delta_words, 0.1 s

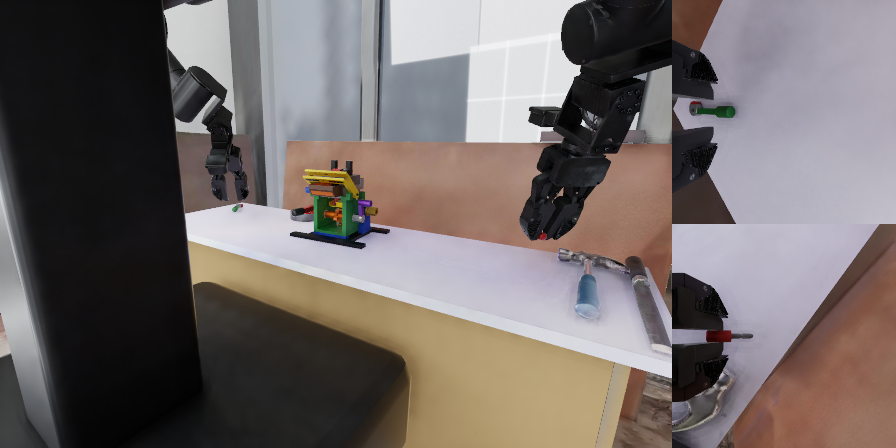R 377 172 613, -2 93 36, 100 0 5, 12. L -315 181 1045, -6 88 47, -99 0 -13, 29. Camera 231, 0 25 97, 100 0 0

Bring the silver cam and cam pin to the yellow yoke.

R right 0 close 12 L down 5 away 2 tipaway 0 open 1
